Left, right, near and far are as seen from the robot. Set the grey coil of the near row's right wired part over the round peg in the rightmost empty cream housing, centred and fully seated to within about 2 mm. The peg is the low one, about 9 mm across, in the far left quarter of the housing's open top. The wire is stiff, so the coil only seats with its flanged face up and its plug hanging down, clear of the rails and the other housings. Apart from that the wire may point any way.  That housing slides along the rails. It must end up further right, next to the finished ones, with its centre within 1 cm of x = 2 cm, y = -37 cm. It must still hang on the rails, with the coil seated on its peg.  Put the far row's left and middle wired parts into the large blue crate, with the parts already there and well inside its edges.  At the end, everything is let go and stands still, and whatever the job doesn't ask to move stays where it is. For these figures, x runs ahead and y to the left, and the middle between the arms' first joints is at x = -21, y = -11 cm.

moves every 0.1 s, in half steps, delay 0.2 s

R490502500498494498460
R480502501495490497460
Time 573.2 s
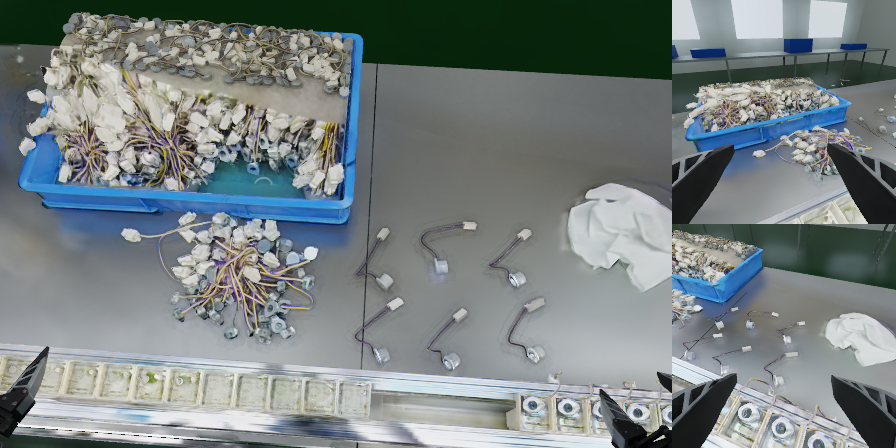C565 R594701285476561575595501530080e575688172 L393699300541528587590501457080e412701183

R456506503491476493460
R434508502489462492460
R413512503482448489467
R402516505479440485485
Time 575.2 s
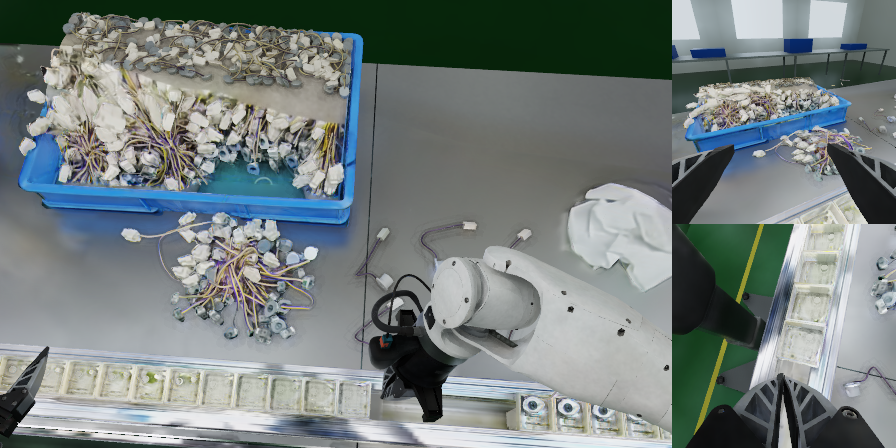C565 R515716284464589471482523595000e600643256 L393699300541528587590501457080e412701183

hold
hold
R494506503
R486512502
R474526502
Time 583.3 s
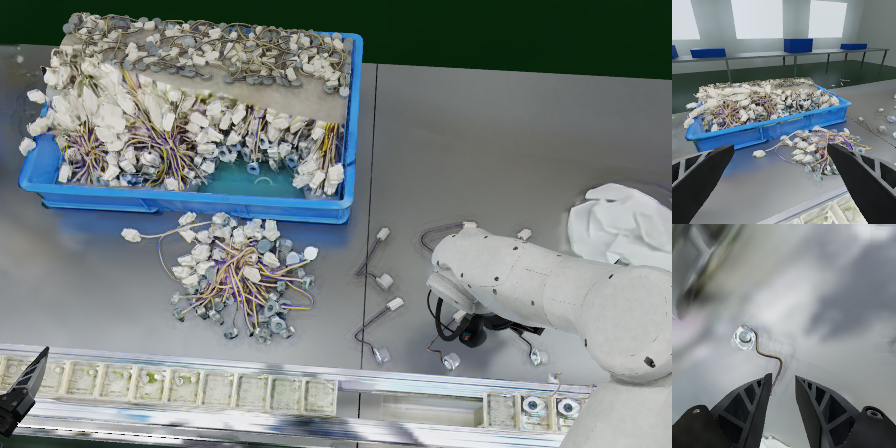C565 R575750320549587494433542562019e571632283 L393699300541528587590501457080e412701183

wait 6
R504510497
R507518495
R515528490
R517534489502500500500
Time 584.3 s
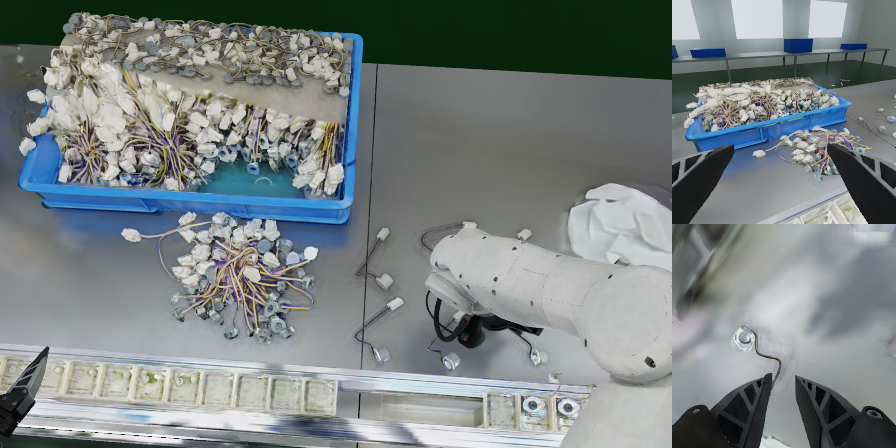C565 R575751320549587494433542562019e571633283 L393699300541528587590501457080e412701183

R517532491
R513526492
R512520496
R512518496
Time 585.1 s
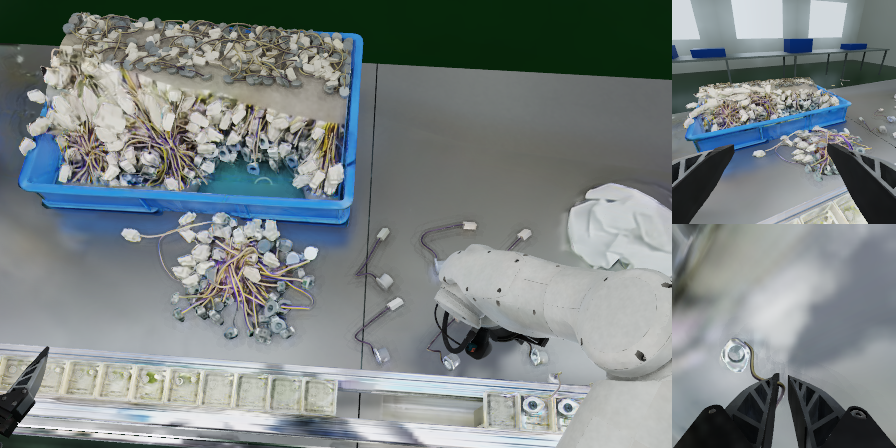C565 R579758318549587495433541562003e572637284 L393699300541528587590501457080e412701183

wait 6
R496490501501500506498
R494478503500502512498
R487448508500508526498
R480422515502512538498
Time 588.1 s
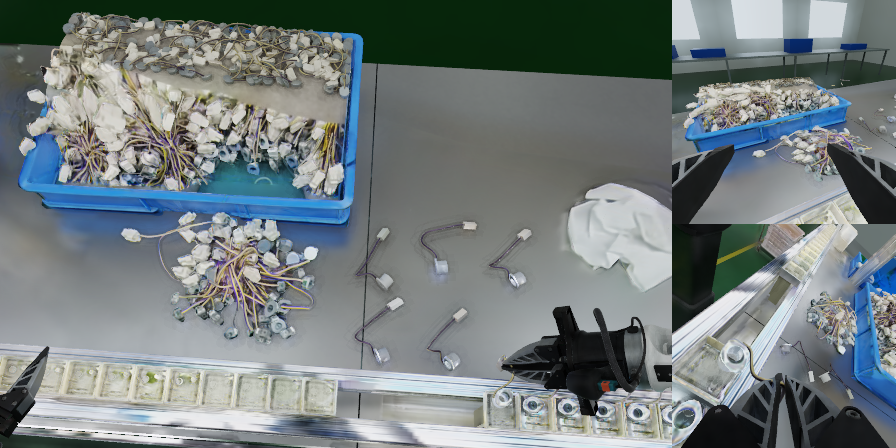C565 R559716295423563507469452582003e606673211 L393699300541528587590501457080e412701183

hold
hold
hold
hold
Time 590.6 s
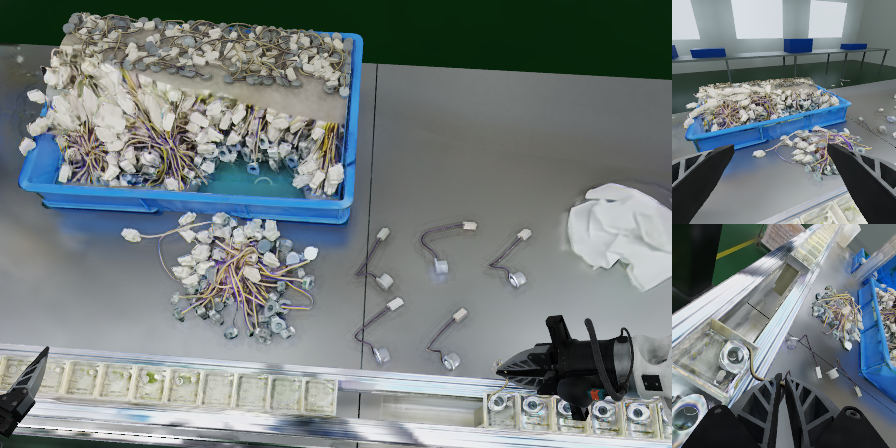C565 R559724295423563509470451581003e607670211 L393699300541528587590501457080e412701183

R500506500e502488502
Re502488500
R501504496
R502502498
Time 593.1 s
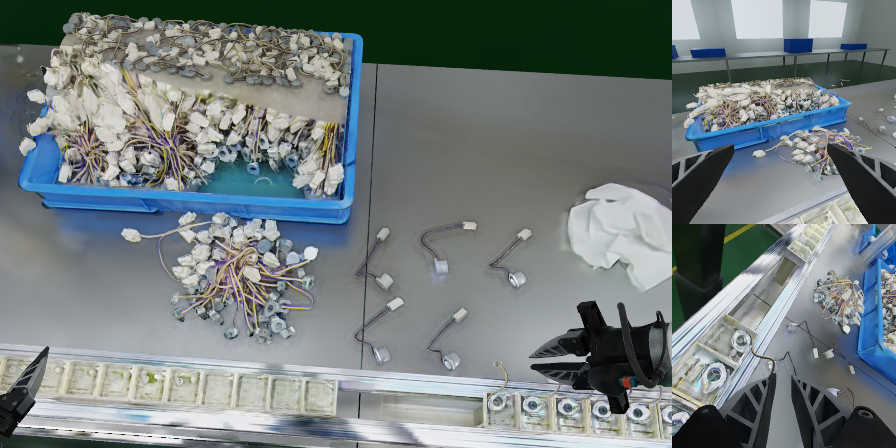C565 R568713296432572510467457584013e607667210 L393699300541528587590501457080e412701183

L509498507500500500460
L518498513498502500460
L545494530496504503472
L563490543495504505491
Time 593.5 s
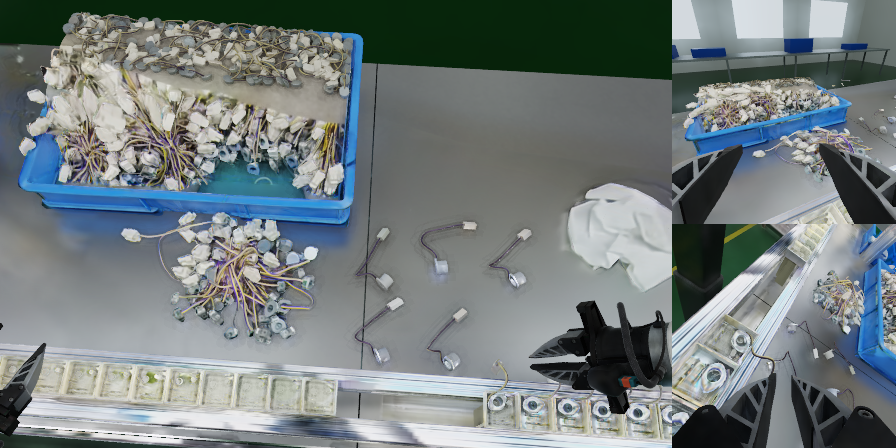C565 R568713296432572510467457584013e607666210 L395699301542529586590501456047e412701184

L587484555493508507500
L597484564493508507500
L605480567493510507500
L605480567493510507500
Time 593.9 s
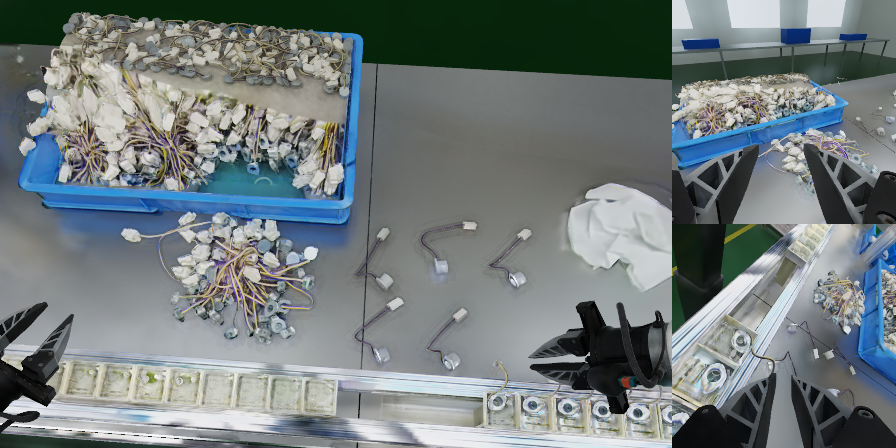C565 R568713296432572510467457584013e607666210 L409697312542536583589502454039e406703190

L607482565493510509500
L609484562493510507500e435504607
L614492556493512507500e432486610
L616506547489512510500
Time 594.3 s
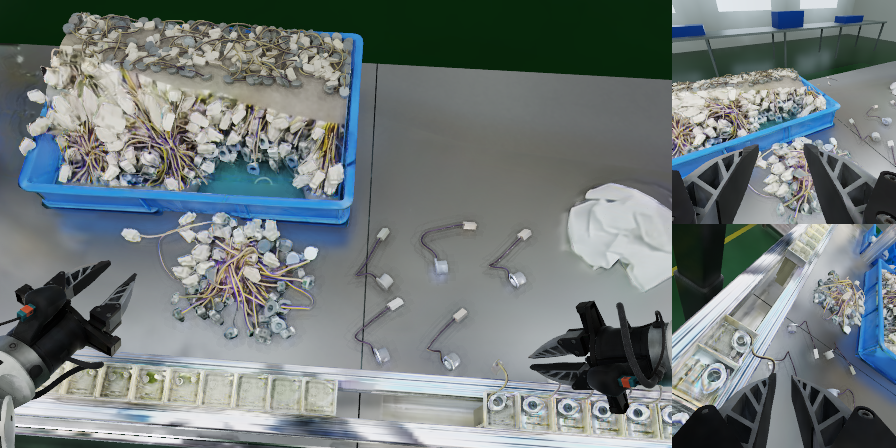C565 R568713296432572510467457584013e607666210 L430694325544543579587503451039e394704208

L619520535487514510500
L615534527486514512500
L612544515486512512500
L610548507488512512500e498474618
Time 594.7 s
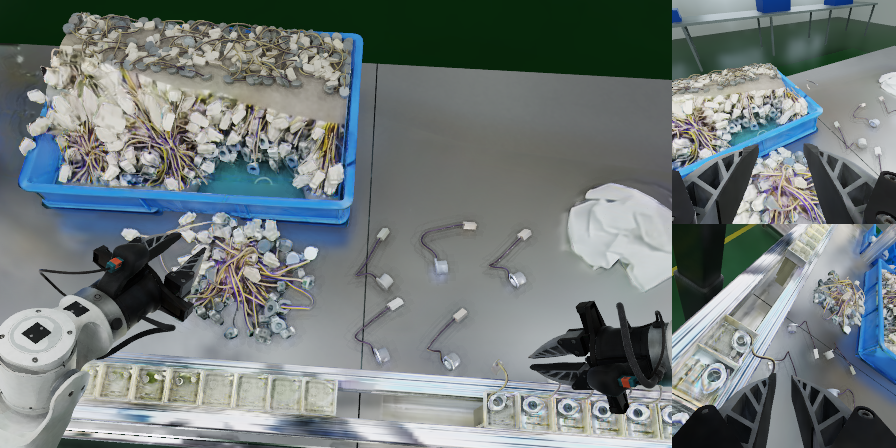C565 R568713296432572510466457584013e607666210 L453699333546553571583503444039e383698231

L610552504486514512500e516484617
L606554502486514514500
L610552504486514512500
L611552501485512510500
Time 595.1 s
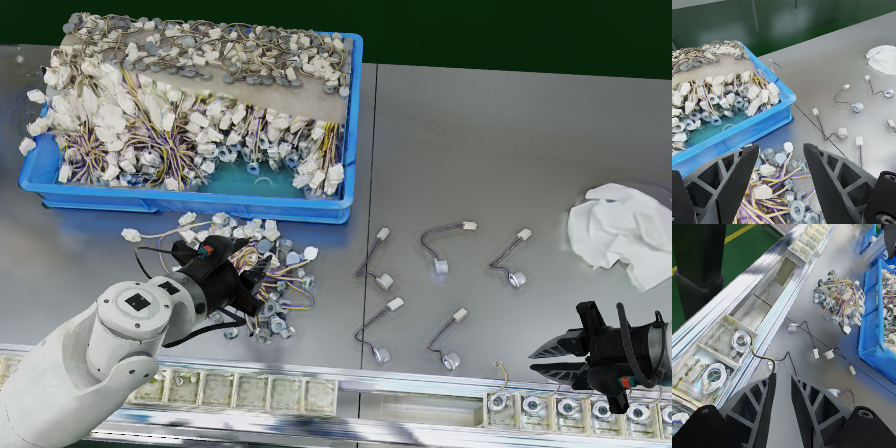C565 R568713296432572510466457584013e607666210 L474710334546565561578504438039e386695254

L604556504487510510500
L604564502485512510500e575504578
L593576502485510510500e570502564
L583580503489510510500
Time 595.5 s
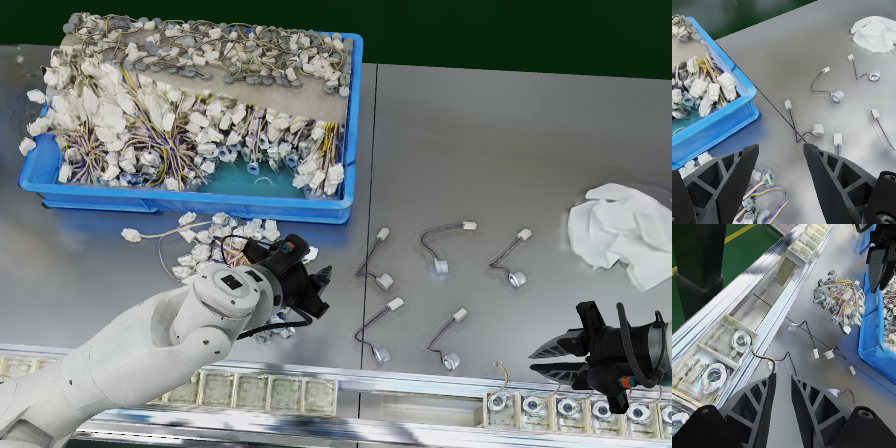C565 R568713296432572510466457584013e607666210 L496723334545574550573501431039e399698271

L567586502489508508500
L553590500491506507500
L536576501493504505500e528490524
L528562498495502505500e518480528
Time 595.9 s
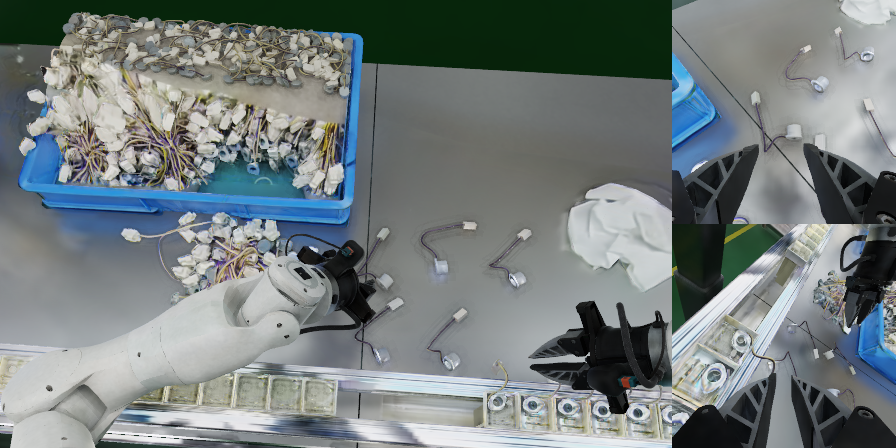C565 R568713296432572510466457584013e607666210 L510739335543580542569501427039e411700279

L515538504
L512524500498502502500
L506510501e502486514
L502502502e498484512
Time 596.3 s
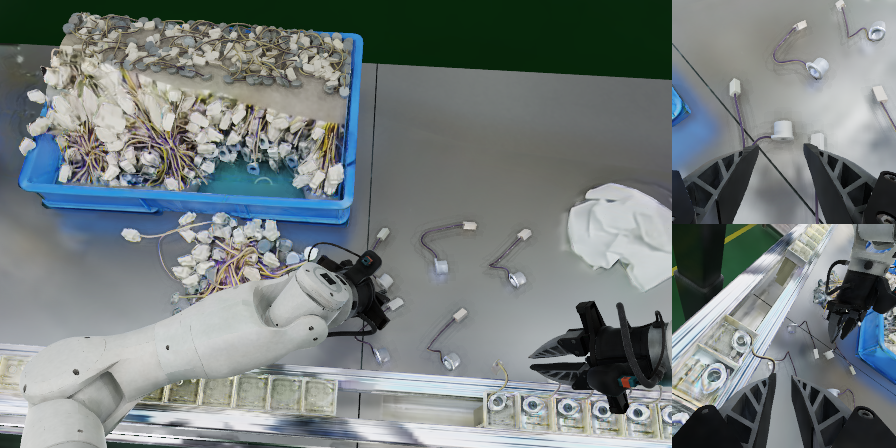C565 R568713296432572510466457584013e607666210 L514749335542582539568500427039e415698283

hold
hold
hold
hold
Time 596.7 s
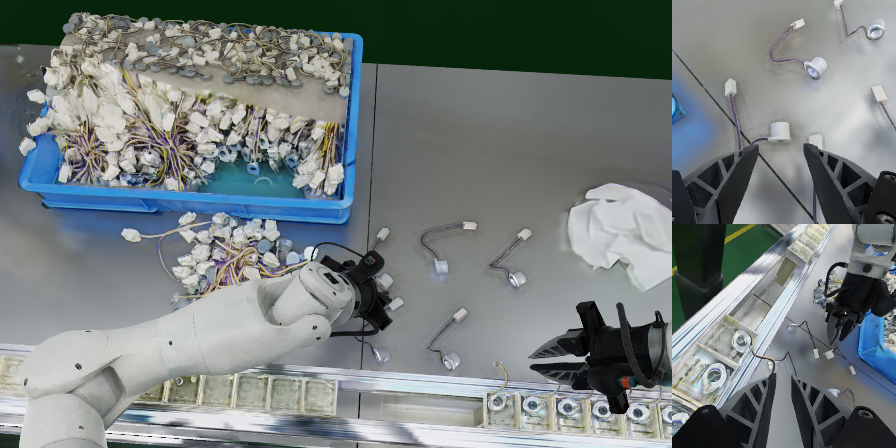C565 R568713296432572510466457584013e607666210 L515749335542582539568500426039e416696284

L505512507
L512520514
L523530521e524482523
L528536526e531480528
L522532525
L519528517
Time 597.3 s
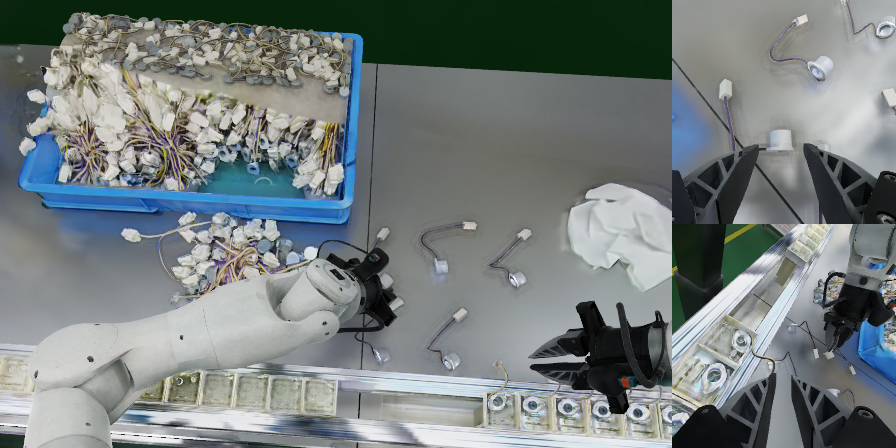C565 R568713296432572510466457584013e607666210 L518755339542582539568500427039e419695286

L514522512
L511518508
L509510505500502500471e509490509
L506502499500502500471e503488508
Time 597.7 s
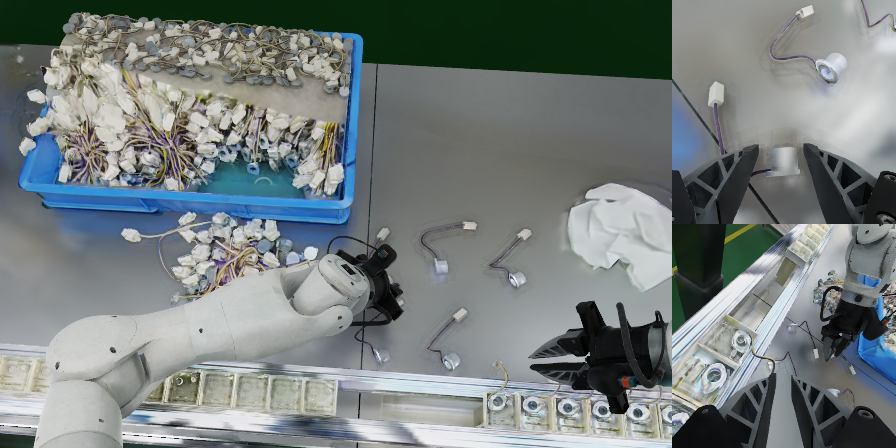C565 R568713296432572510466457584013e607666210 L521760342542582539568500427039e423694288

L502498500500502500484
L502498500500500500488
L502498500500500500488
L502498500500500500488
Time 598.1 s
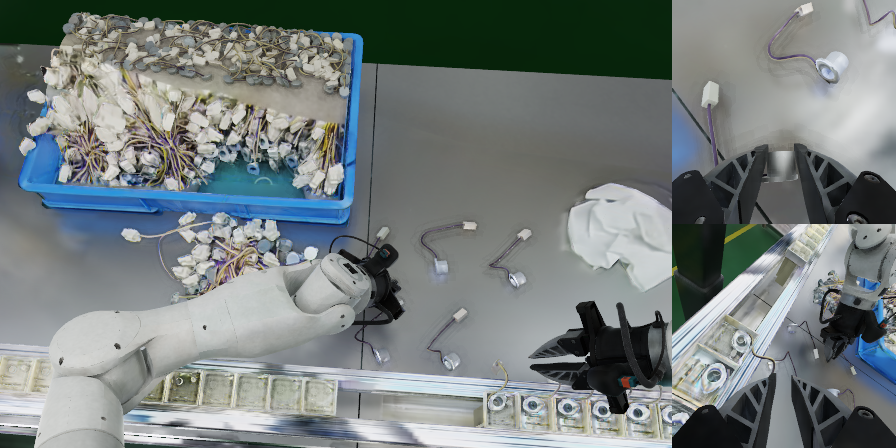C565 R568713296432572510466457584013e607666210 L521760342542582539567500426022e423693289

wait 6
L500488500
L502478500
L504448501504496499490
L504424501504494501490
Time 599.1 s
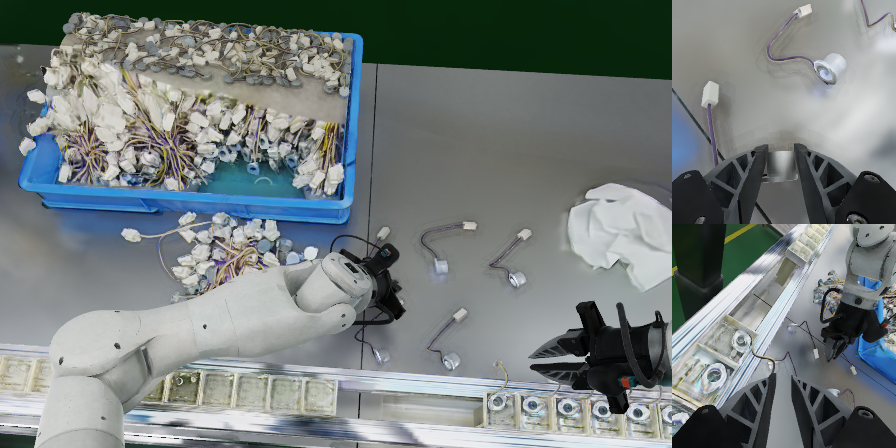C565 R568713296432572510466457584013e607666210 L522758342542582538567500426022e423692290

L509398503506494499490
L511382504506492499490e503462522
L500380512508490499490e500452526
L486380528512490500490
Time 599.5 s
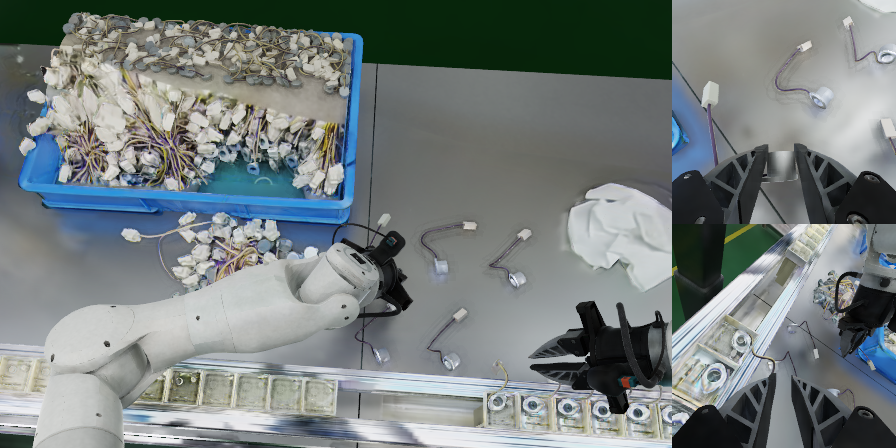C565 R568713296432572510466457584013e607666210 L522740342539582542572502431022e423689292

L453408550512486500490
L429430565512484500490
L410464574510482502490e447460500
L408482577510482502490e447462496
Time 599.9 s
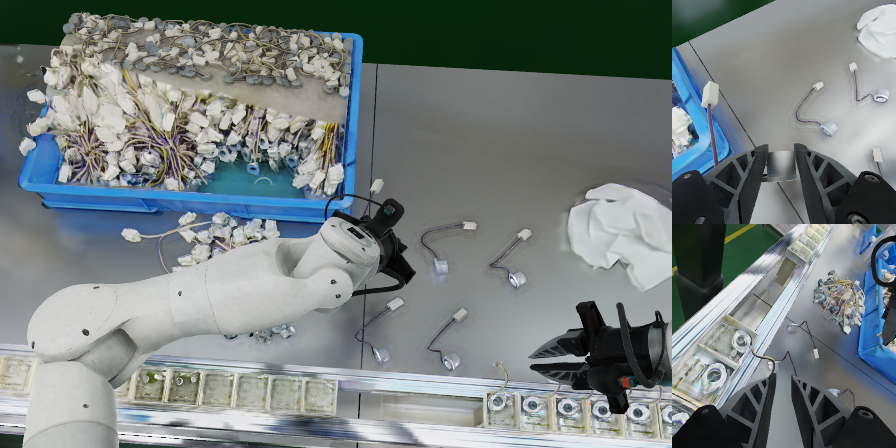C565 R568713296432572510466457584013e607666210 L514721351534578552578508438022e420681295

L401494580511482504490
L401496580510484502490
L403496578509482503490
L401496578509482503490
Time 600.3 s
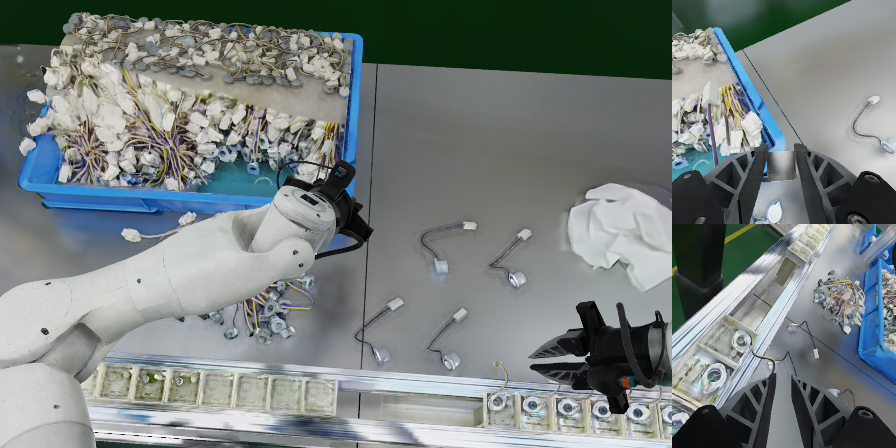C565 R568713296432572510466457584013e607666210 L496718366527574561584513448022e411675293

L403494580510482500490
L399494580510482500490
L401494578510482502490e479480493
L399496578509482503490
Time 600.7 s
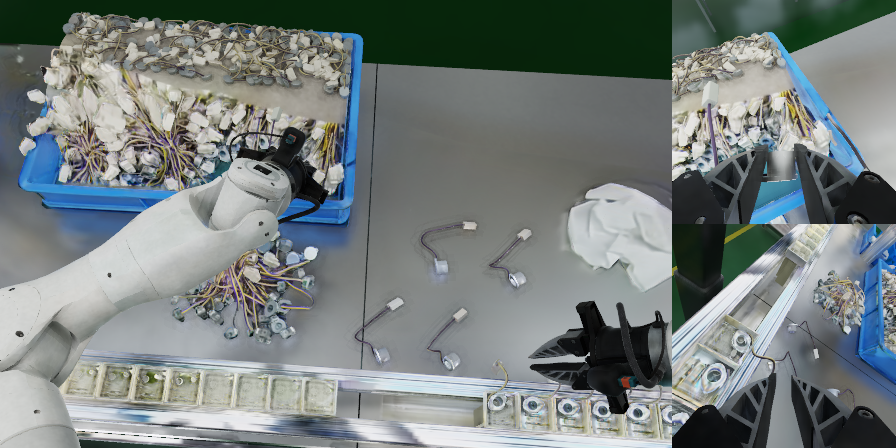C565 R568713296432572510466457584013e607666210 L477717382518570569590517459022e405673291

L400496576509482503490
L399496578510482502490
L400498576509482503490
L396498576509482503490
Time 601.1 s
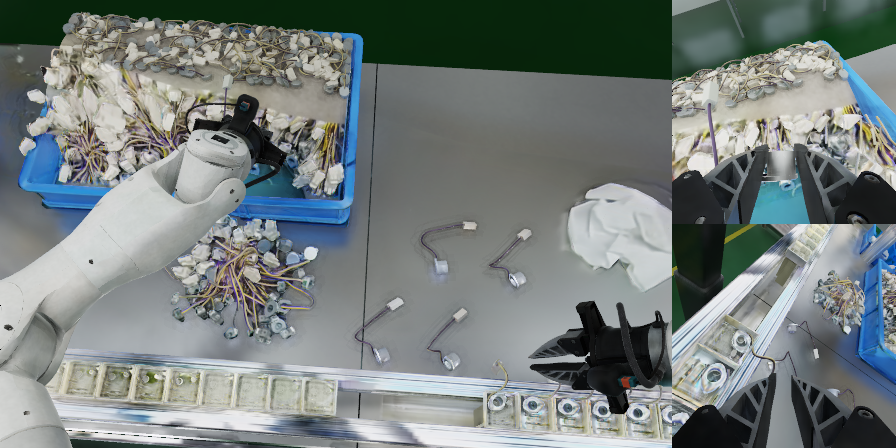C565 R568713296432572510466457584013e607666210 L459715398509565576594520471022e403670291

L403498578510484502490
L405504577509484503490
L417522569507486503490e541512518
L427534564505488503490e554516522
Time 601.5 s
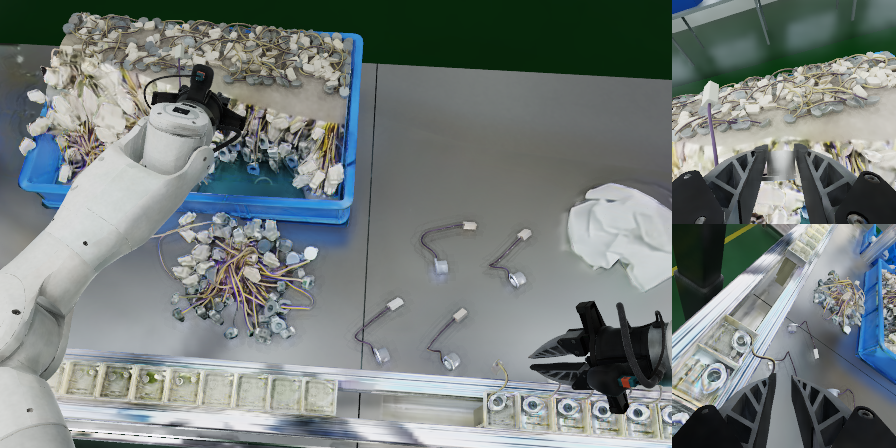C565 R568713296432572510466457584013e607666210 L439715414499560580596523484022e406670293

L454552543500492500490
L470554531
L485544519
L487530510
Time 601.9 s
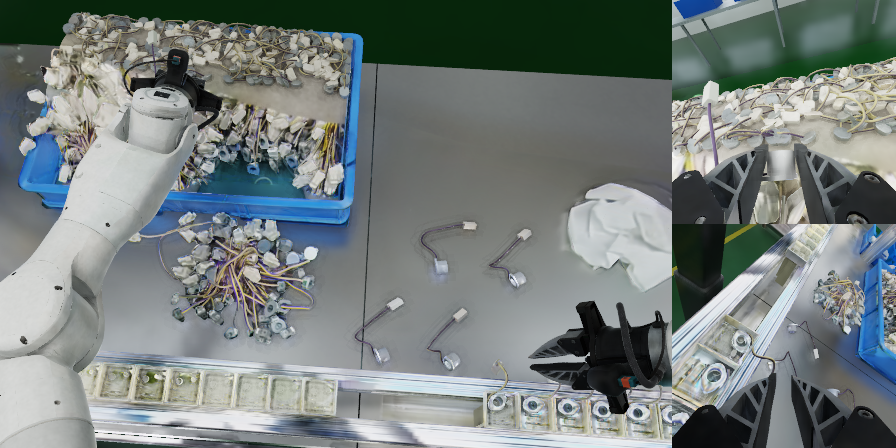C565 R568713296432572510466457584013e607666210 L429722425495557582597524489022e416671296

L490514503
L496508499
L498504498
L498504498
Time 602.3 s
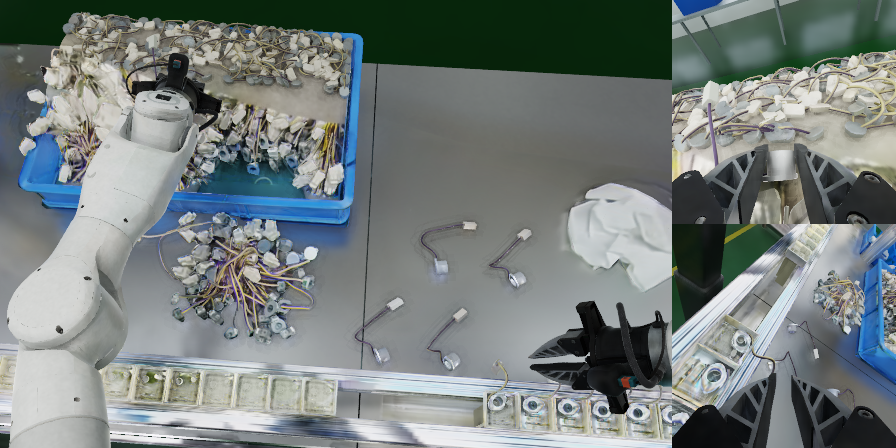C565 R568713296432572510466457584013e607666210 L428725426494558581597524490022e421672298

L496502499
L496502499
L496502501
hold
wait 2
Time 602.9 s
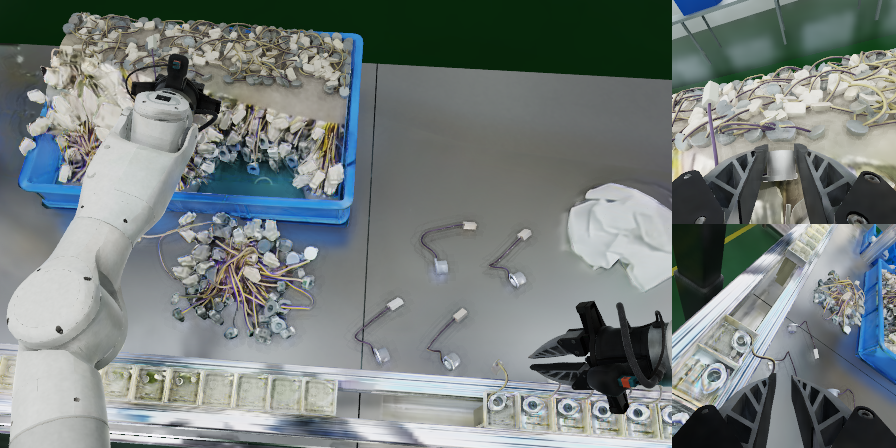C565 R568713296432572510466457584013e607666210 L427726426494558581596524490022e421672298

hold
hold
hold
hold
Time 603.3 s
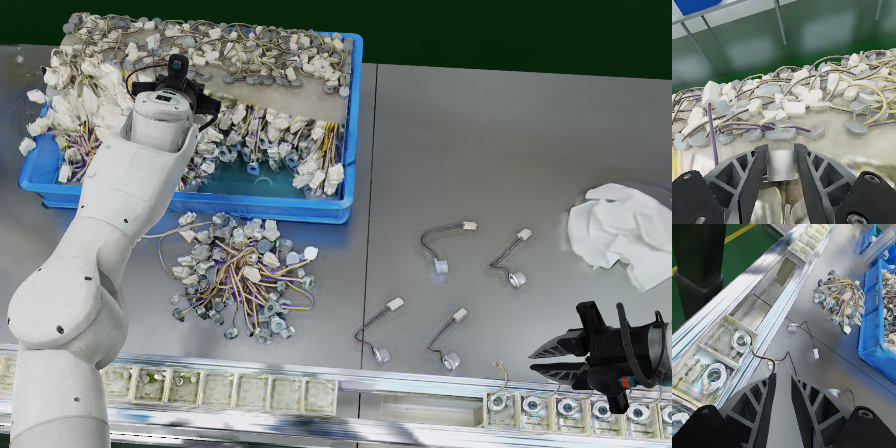C565 R568713296432572510466457584013e607666210 L428726426494558581596524490022e421672298

hold
L500504498
L500506498
L498508498
L496508499
L498508498
L500508500
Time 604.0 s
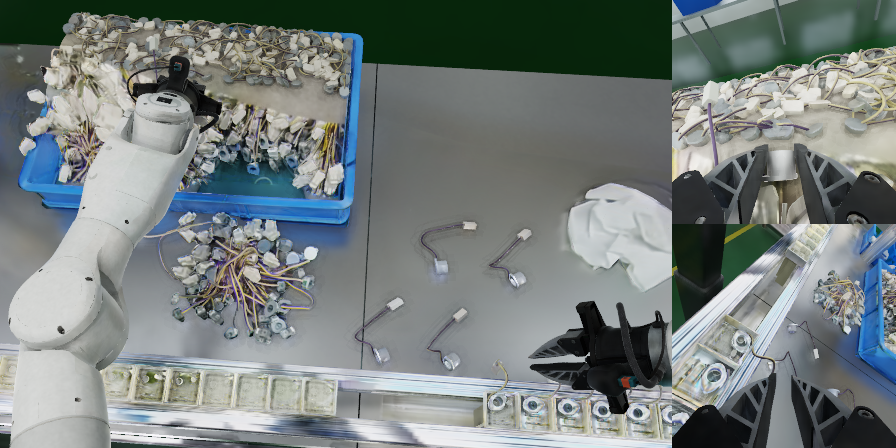C565 R568713296432572510466457584013e607666210 L428727426494558581596524490022e421673298

L500508500
L498508498
L500508498
L500506498
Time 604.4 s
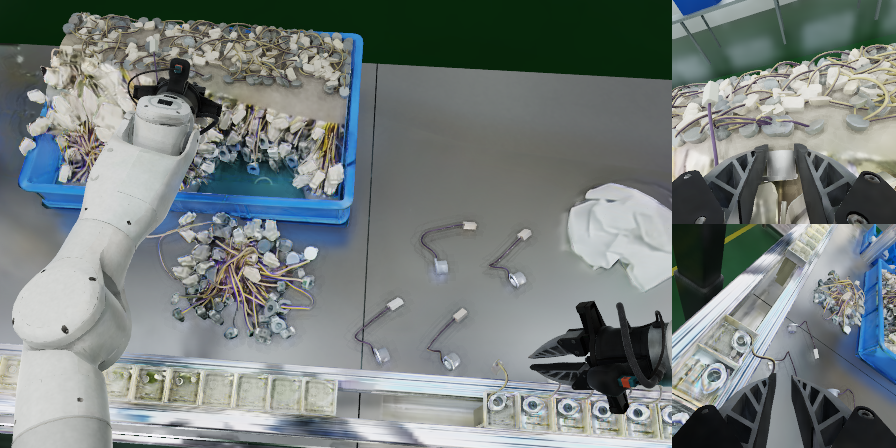C565 R568713296432572510466457584013e607666210 L428728426494558581596524490022e422673298

L500508498
L500508498502502500490
L498508498
L496510499
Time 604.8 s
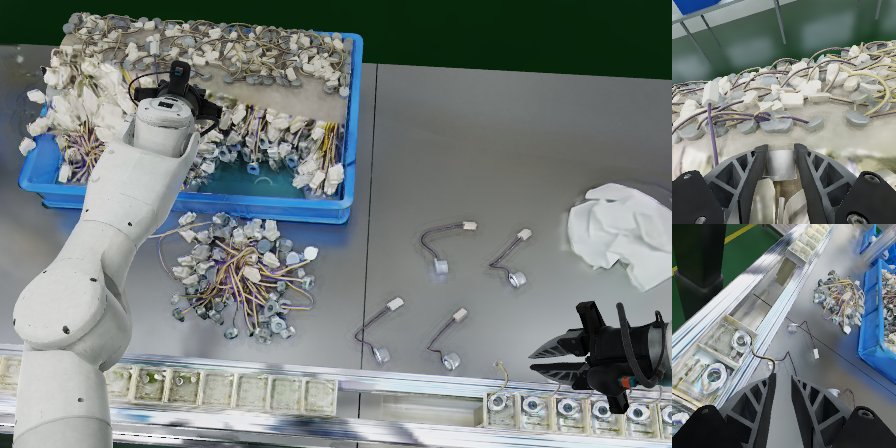C565 R568713296432572510466457584013e607666210 L428729426495557582596524489022e422674298

L496506499
L498508498
L500510498
L499512496
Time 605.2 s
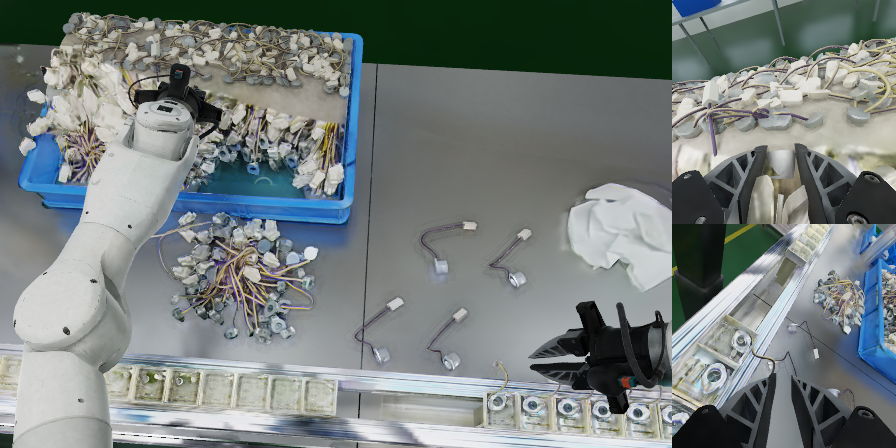C565 R568713296432572510466457584013e607666210 L428730426495557582596524489022e421674297

L500500500
L500500500500500500490
L500500502
hold
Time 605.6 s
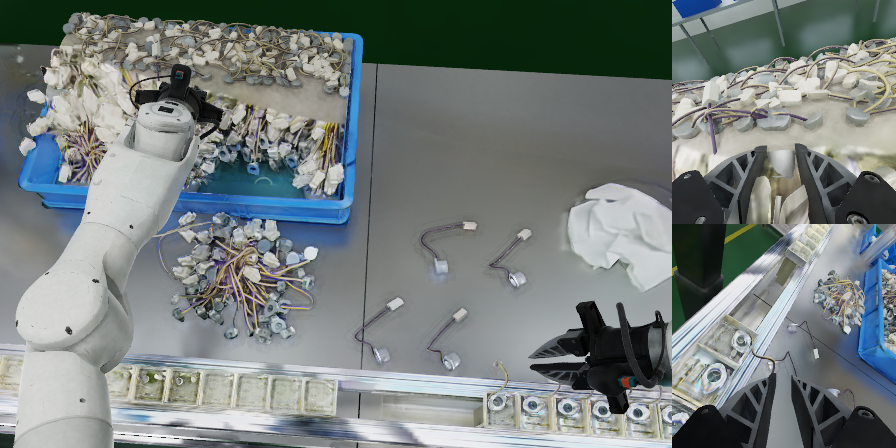C565 R568713296432572510466457584013e607666210 L428730426495557582596524489022e422675297

hold
hold
hold
L498500500500500500514
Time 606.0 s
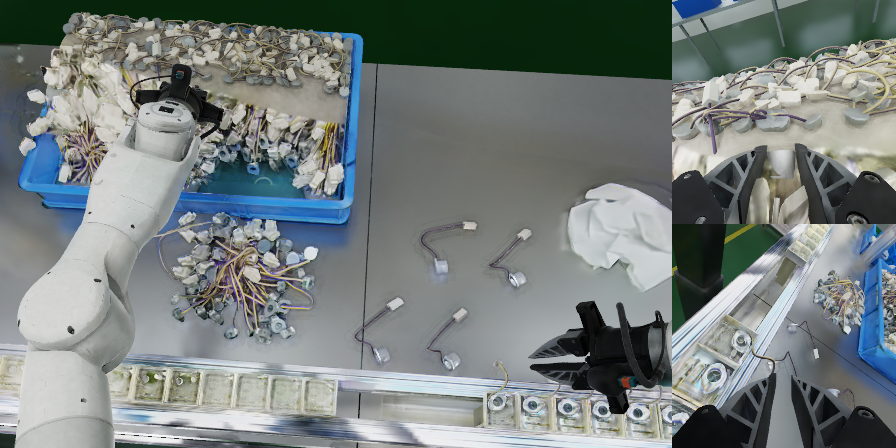C565 R568713296432572510466457584013e607666210 L428731426495556582596524489022e422675298

L498500500500500500512
L498500500500500500508
hold
hold
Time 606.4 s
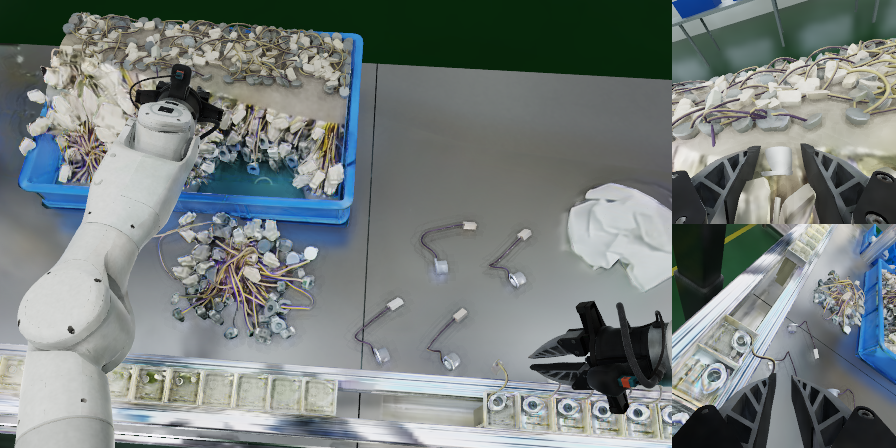C565 R568713296432572510466457584013e607666210 L428731426495557582596524489033e422675298

hold
L501488494
L500476490
L508450474
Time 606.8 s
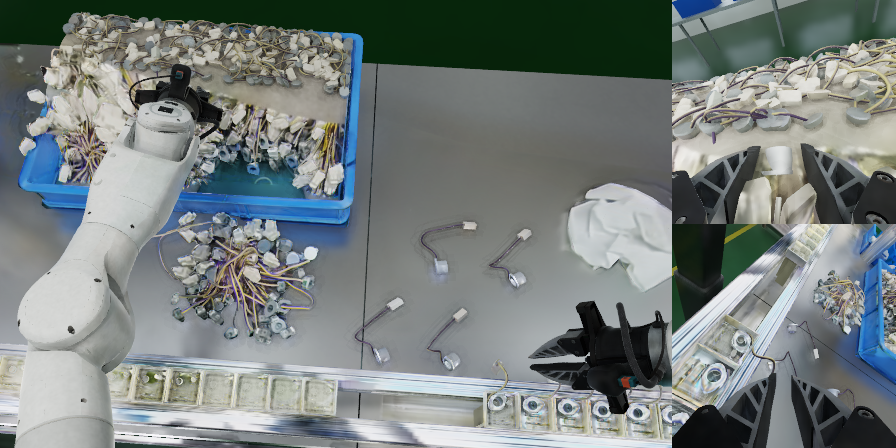C565 R568713296432572510466457584013e607666210 L428730426495557582596525489033e419674297

L518430461500504498500
L552432444498516498500
L578444429494524501500
L600468424492530501500
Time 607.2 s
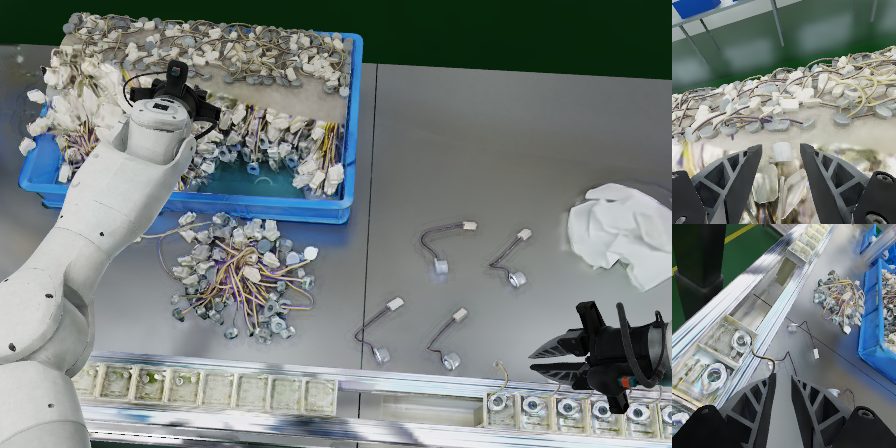C565 R568713296432572510466457584013e607666210 L432719418498558581596525485033e408672293

L605480429492530499500e475508482
L605494431490530500505e490512489
L609502433490532500505
L607504435490534502500
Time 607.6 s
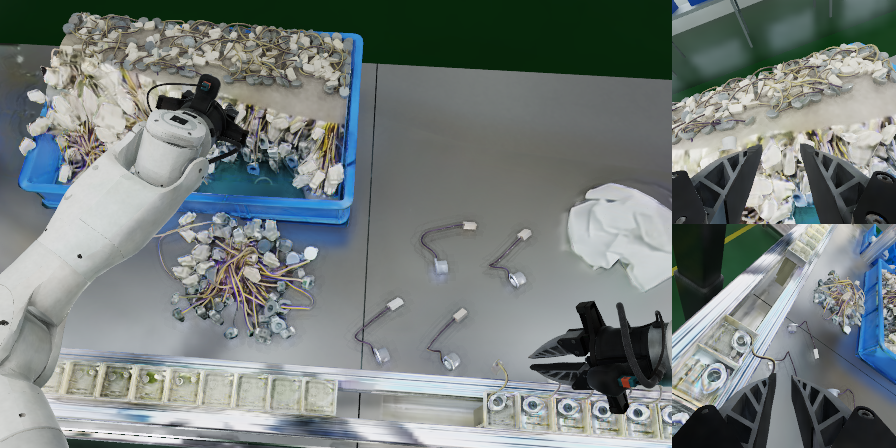C565 R568713296432572510466457584013e607666210 L453715403514564576590524463035e401671289

L605506435490534502500
L609504435490534502500
L611504433488534504500
L611502434490534503500
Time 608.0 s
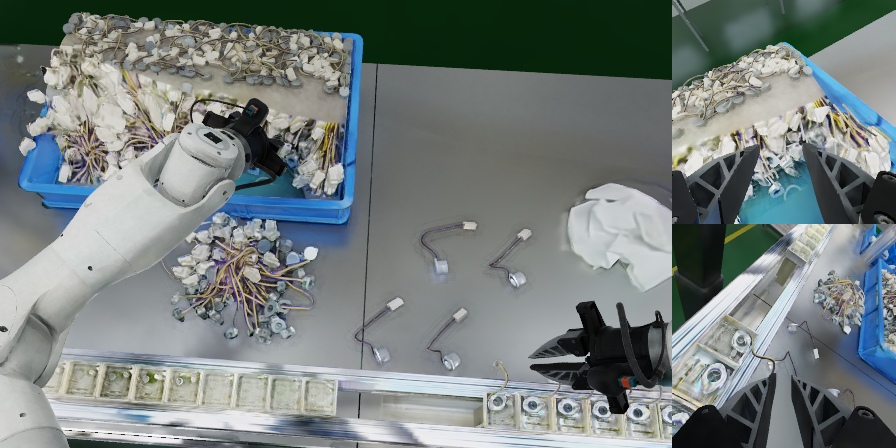C565 R568713296432572510466457584013e607666210 L474717389531570565578521441037e403671290

L610502437490534502500
L607506433488534502500
L607504435490534502500
L606504437490532502500
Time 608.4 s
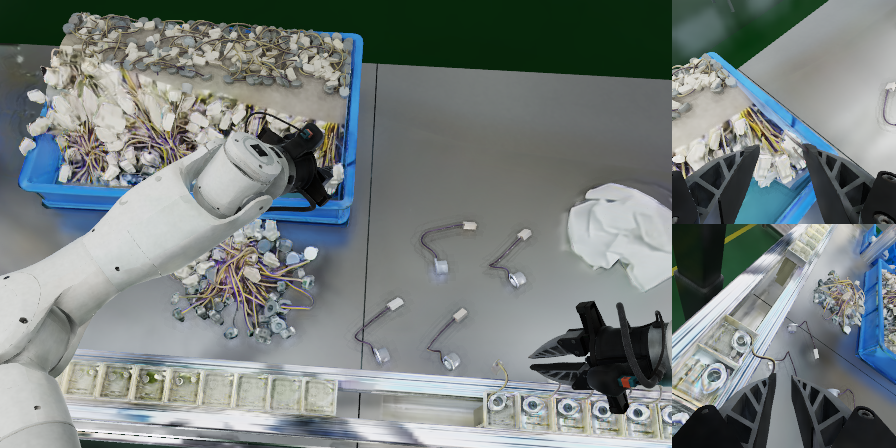C565 R568713296432572510466457584013e607666210 L497718375544575550561516422037e409669294

L606504437490532503500
L604512436490532503500e562470525
L602520436490532502500e566470522
L586548442490532503500
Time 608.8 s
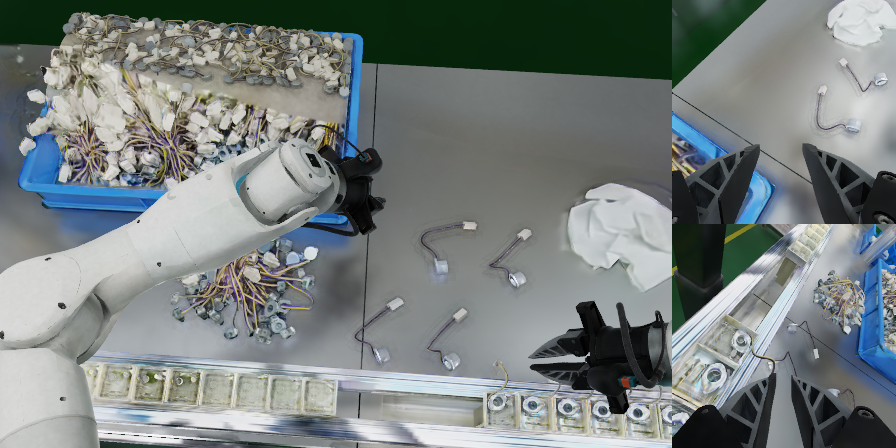C565 R568713296432572510466457584013e607666210 L519720362553579532540510409037e420666299

L573572448490532503500
L547594461490526503500
L528602469492520503500
L513590478492516503500
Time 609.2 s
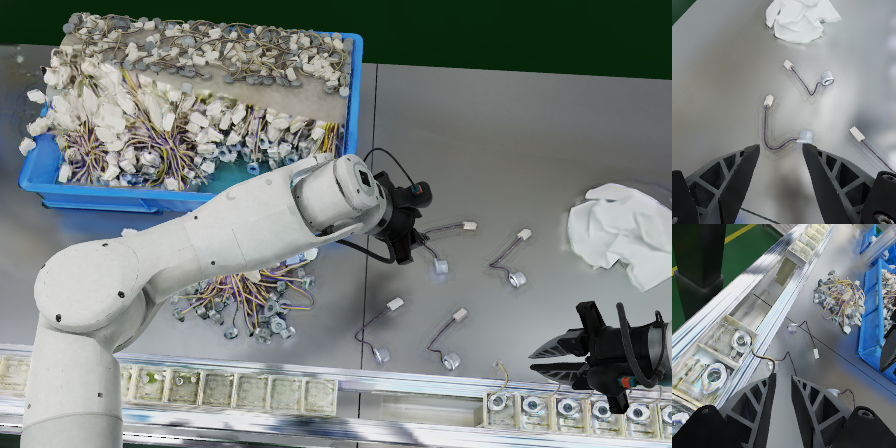C565 R568713296432572510466457584013e607666210 L535732351557581514518504402037e432665301

L511574482494512503500
L507548491496506503500
L504532489496504501500
L503514495e503516495
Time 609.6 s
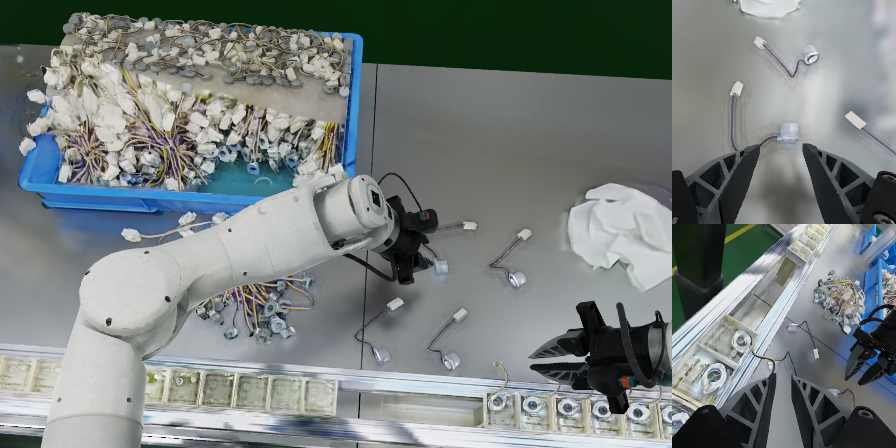C565 R568713296432572510466457584013e607666210 L538747347557582506509500400037e439670301

L502506498
L504498497
hold
hold
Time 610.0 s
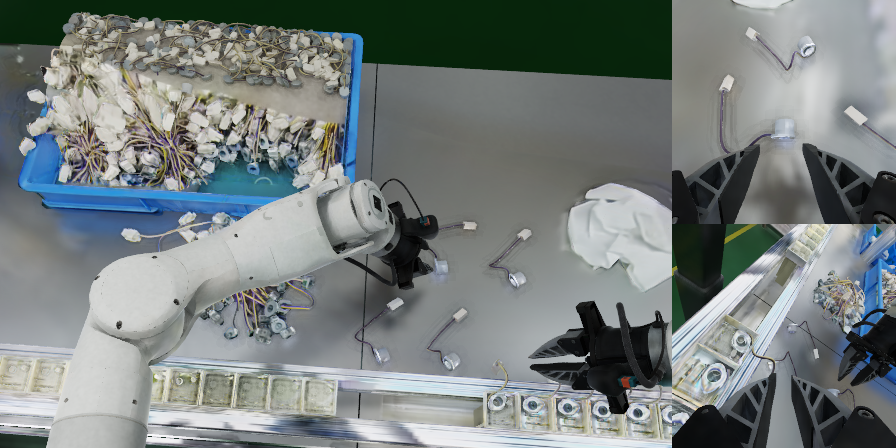C565 R568713296432572510466457584013e607666210 L538749347557582505508500400037e441672300

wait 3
L510510498
L520518499
L534530497
L540540498
L534540499
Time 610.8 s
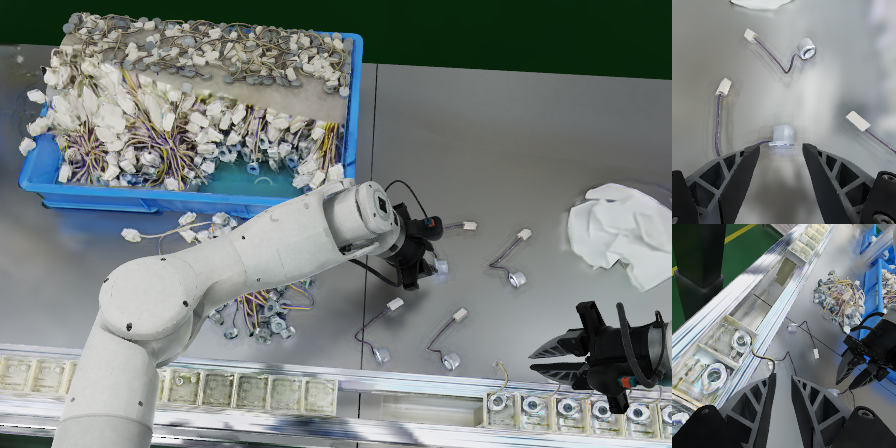C565 R568713296432572510466457584013e607666210 L542752347557582505508500400037e445674299

L525534502
L515526504
L512522500
L506512501500502500472
